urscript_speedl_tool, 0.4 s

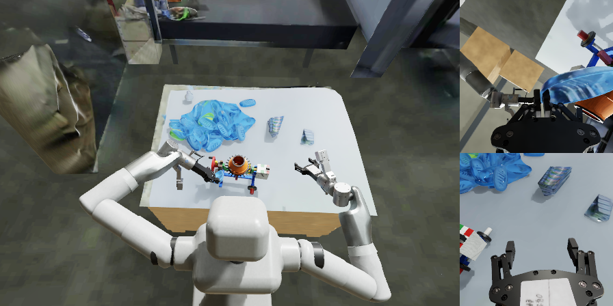R 356 1007 549, -32 47 82, 93 2 36, 69. L -51 991 450, 77 58 -28, -10 53 84, 4. Camera 1243, 1 86 51, 100 -1 0

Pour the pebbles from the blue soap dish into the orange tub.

speedl(in_tool([0.000, 0.000, 0.000, 0.00, 0.00, 0.00]), a=5) # right
rq_move(0) # right
speedl(in_tool([0.070, 0.021, 0.125, -0.32, 0.42, 0.43]), a=5) # left
rq_move(255) # left
